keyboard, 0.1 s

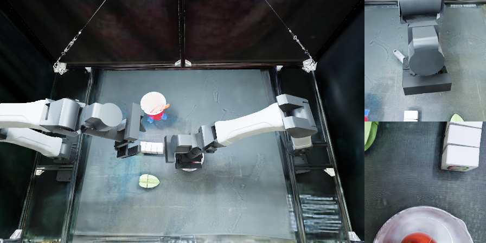R 21 913 216, -38 93 -3, -8 -1 100, 66. L -142 698 213, 72 69 -1, -1 0 -100, 74. Camera 940, -2 93 37, 100 2 0

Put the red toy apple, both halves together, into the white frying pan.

R> d10 r12 w1 x1
